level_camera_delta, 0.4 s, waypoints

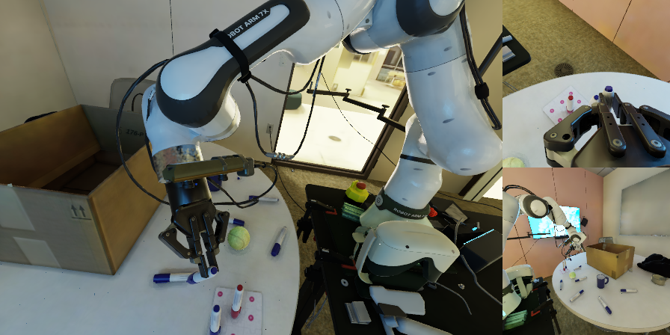R -29 348 209, 39 68 -62, -76 -14 -63, 17. Camera 553, 7 53 85, 99 -14 0

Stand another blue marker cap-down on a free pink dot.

R594470561457539459483
